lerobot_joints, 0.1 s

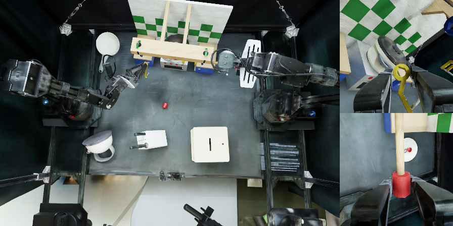R joints -10 -25 16 -19 87 -6, 115 -220 291, 36 12 -92, 93 -10 35, 23. L joints -5 -6 65 -60 -73 -24, 152 147 189, 77 -64 -1, -40 -50 77, 23. Camera -200 22 1029, 18 1 -98, 2 -100 -1
{"right_j1.pos": -10.5, "right_j2.pos": -24.8, "right_j3.pos": 15.6, "right_j4.pos": -19.2, "right_j5.pos": 86.8, "right_j6.pos": -6.0, "right_grip.pos": 37, "left_j1.pos": -5.2, "left_j2.pos": -6.0, "left_j3.pos": 65.1, "left_j4.pos": -59.7, "left_j5.pos": -73.0, "left_j6.pos": -23.5, "left_grip.pos": 36}

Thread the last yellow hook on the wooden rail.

{"right_j1.pos": -10.5, "right_j2.pos": -24.8, "right_j3.pos": 15.6, "right_j4.pos": -19.2, "right_j5.pos": 86.8, "right_j6.pos": -6.0, "right_grip.pos": 0, "left_j1.pos": 1.6, "left_j2.pos": -0.5, "left_j3.pos": 63.2, "left_j4.pos": -42.0, "left_j5.pos": -81.0, "left_j6.pos": -36.4, "left_grip.pos": 0}
